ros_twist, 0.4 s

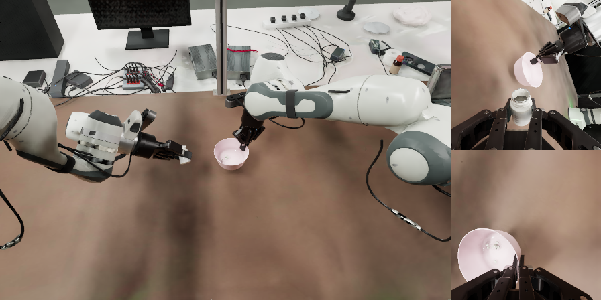R 596 -49 81, -13 21 -97, 50 -83 -24, 4. L 528 151 133, 5 -85 -52, -36 -50 79, 34. Camera -123 69 954, 63 -5 -78, -7 -100 0

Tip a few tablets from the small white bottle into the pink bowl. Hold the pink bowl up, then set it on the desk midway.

right_twist: {linear: {x: 0.000, y: 0.000, z: -0.044}, angular: {x: 0.00, y: 0.00, z: 0.00}}
right_gripper: {position: 0.000}
left_twist: {linear: {x: -0.044, y: 0.262, z: -0.051}, angular: {x: -0.02, y: -0.85, z: -0.43}}
left_gripper: {position: 0.000}
